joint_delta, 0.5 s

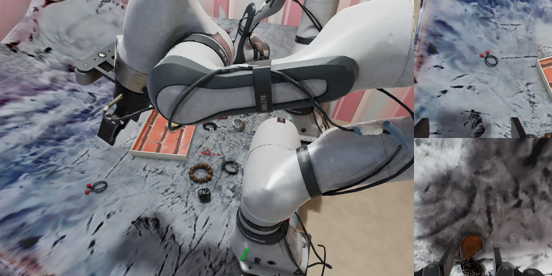R joints -6 3 -16 -169 24 160 10, 249 -400 24, -11 18 -98, -82 -58 -1, 48. L joints 7 -63 5 -164 -1 128 10, 346 359 388, 46 -1 -89, 1 -100 1, 89. Camera -21 701 767, 30 -69 -66, -91 -40 0

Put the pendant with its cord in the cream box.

R501526511514510510492452
